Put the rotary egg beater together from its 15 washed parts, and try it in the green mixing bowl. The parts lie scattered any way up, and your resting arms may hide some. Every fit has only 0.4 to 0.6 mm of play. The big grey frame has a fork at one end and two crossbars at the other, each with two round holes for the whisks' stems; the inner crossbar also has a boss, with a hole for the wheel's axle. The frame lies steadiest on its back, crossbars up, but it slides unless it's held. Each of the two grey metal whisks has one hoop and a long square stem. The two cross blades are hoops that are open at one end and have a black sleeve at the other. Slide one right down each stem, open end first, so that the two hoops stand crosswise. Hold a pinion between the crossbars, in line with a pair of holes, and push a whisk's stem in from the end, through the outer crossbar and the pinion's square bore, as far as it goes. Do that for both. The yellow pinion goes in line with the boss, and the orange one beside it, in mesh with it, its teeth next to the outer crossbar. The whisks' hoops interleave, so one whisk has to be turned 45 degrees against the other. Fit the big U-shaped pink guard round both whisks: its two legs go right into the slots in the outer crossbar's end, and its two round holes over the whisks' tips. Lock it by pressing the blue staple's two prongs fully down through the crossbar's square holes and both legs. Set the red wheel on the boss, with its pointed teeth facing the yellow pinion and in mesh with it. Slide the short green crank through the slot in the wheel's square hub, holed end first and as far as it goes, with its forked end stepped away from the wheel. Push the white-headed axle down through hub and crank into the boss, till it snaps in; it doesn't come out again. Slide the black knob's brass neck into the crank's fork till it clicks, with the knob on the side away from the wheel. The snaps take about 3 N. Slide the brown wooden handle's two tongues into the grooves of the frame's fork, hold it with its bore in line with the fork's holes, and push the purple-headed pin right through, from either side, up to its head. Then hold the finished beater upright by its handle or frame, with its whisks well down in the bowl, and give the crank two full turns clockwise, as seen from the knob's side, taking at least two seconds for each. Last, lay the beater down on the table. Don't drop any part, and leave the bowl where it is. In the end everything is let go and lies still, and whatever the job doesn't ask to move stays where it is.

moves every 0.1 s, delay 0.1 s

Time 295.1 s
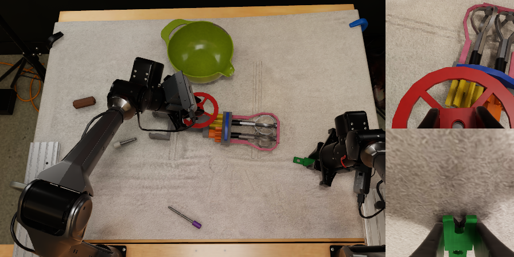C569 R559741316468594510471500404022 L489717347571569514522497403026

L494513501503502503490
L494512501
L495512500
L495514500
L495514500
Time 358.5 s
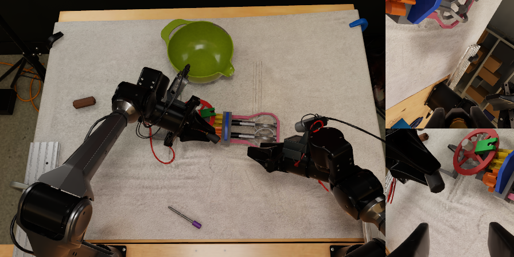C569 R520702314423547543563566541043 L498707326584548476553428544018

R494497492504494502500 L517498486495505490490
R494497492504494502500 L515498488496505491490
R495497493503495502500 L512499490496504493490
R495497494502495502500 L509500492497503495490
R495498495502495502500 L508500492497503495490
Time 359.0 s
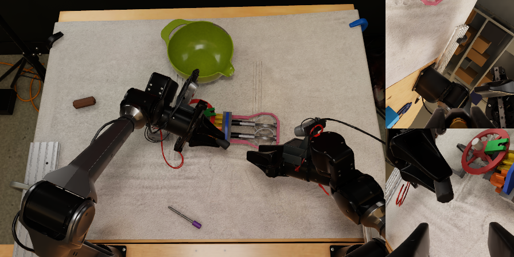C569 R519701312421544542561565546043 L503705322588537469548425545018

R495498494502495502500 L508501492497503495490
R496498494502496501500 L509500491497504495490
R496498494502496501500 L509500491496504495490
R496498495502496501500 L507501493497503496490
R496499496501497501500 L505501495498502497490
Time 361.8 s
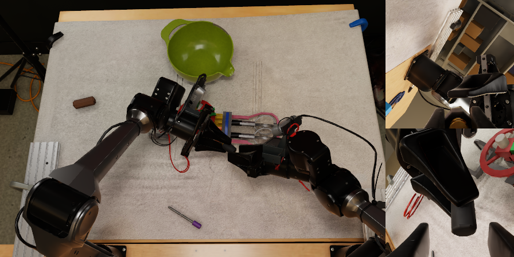C569 R508705313417541537555564553043 L506705318589529464544423546018

R494503506
R494503506
R496502505
R498500505
R500500504
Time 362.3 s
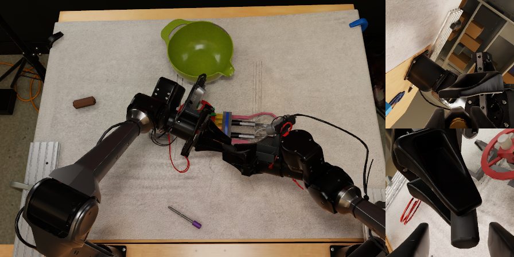C569 R505706315417541537555564553043 L506705318589529464544423546018

R501500503
R502500503
R502500503
R501500502
hold
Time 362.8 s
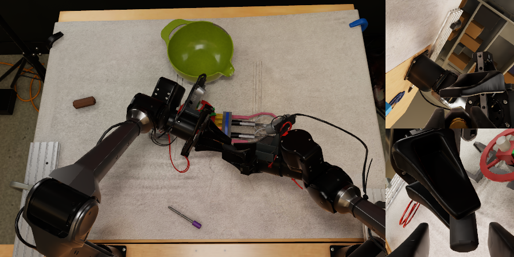C569 R505706315417541538556564552043 L506705318589529464544423546018

hold
hold
hold
hold
R500500500500499500460
R501500500500499500460
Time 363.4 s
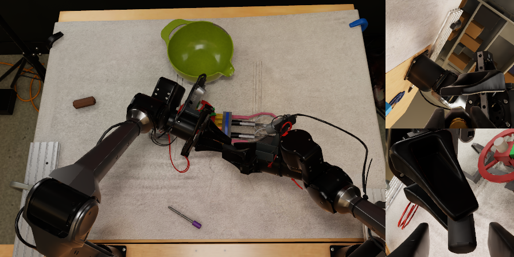C569 R505706316418541539557564551036 L506705318589529464544423546018

R500500500500500500472
R500499499500499500483
R500499500500499500483
R500499499500499501483
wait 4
L500500500500500500514
L500500500500500500512
L500500500500500500510
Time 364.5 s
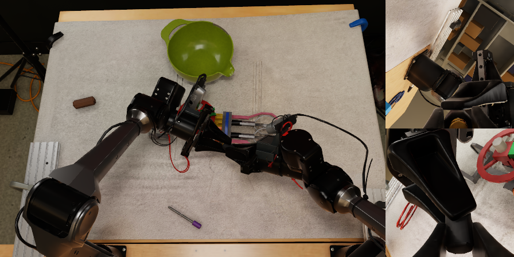C569 R505706316417541538556565552018 L506705318589529464544423547024

hold
R501502501
R501502501
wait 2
L492497503
L485496506
L482494508
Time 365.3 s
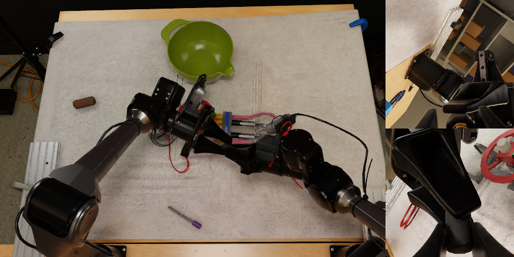C569 R505706315417541538555565552018 L505705318588529463545423546029

L486494507
L489493506
L490493505
L490493506
L490493506
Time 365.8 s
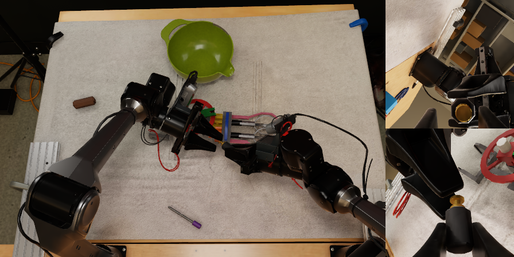C569 R505706315417541538555565552018 L500704320588530463545424546029

L490494506
L491494505
L491494505
L494494504
L497495503
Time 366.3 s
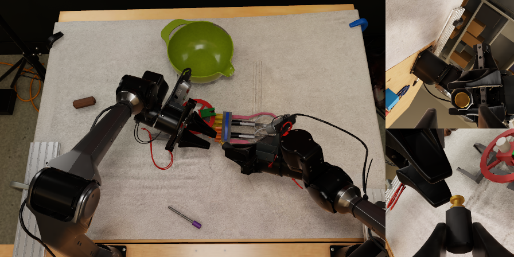C569 R505706315417541538555565552018 L497703321588530463545423546029

L498496503
L499497503
L499497503
L499497503
L499497503
L500498502
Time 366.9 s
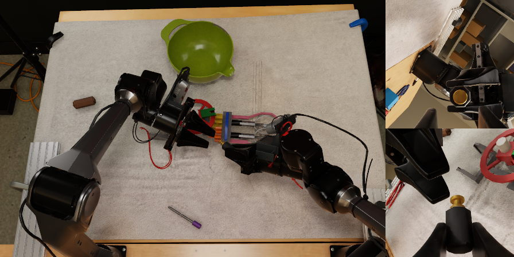C569 R505706315417541538555565552018 L496702322588529463545423546029

hold
hold
hold
R500501502497501500490 L498501501502500501540
R500501504494502499490 L496503502506501501540
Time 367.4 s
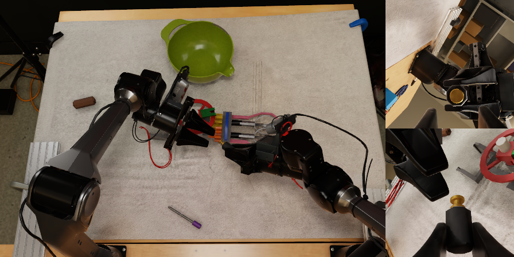C569 R505706315417541538556565552018 L496702322589529464544423546036

R499502509488505500490 L492506505513503500540
R498501512483507500490 L488509507519504501529
R498501515479509500490 L486512508523505501517
R499501516477509500490 L485513508524506502505
R499502515477510500490 L484513509525507502500
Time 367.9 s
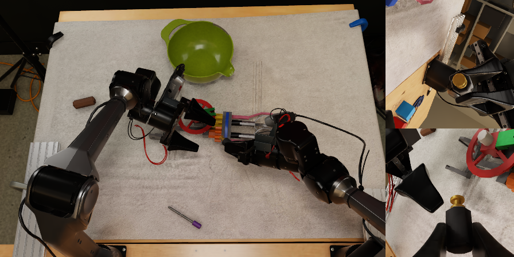C569 R505708319421549536560572534018 L493704324588534466544415528092

R499502515477510500490 L484513509525508503500
R498502514477510501490 L484513509525508503500
R498501514477510501490 L484514509524508503500
R498501513477510500490 L484514509524509504500
R498501513477511500490 L484514509524510504500
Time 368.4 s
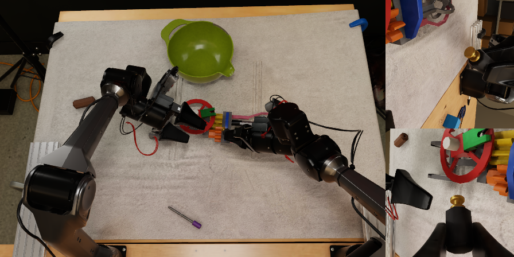C569 R506711326427560532563577501018 L487708327585545471546411495092

R498501513477511500490 L483513510525510504500
R498501512478512500490 L483513510524510504500
R498501512478512500490 L483513510524511504500
R498501512478512499490 L483513510524512505500
R499500513478513499490 L483513511524512505500
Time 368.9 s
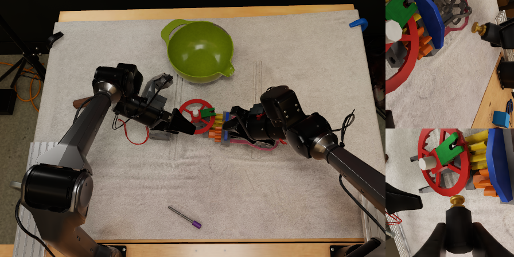C569 R505713332432569525562572468018 L480713331580555476545419462092

R499500513478513499490 L483514511523512505500
R499500512478513499490 L483514511523513505500
R499501512478513499490 L483514511523513506500
R499501511479514499490 L483513511522514506500
R499500511479514498490 L483513512522514507500
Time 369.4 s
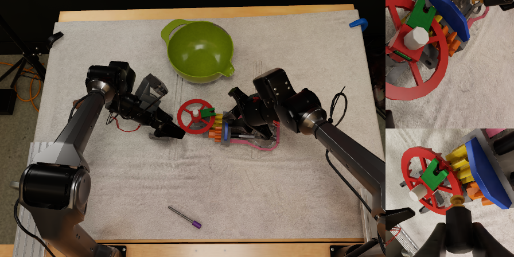C569 R506715338438577516555556438018 L474718334574565481538437432092

R498500511479514498490 L482513511521515507500
R498500512479514498490 L482513511521515507500
R499500511479515498490 L482513511520515507500
R499500511479515497490 L482514512520516508500
R499499511479516497490 L482513512519516508500
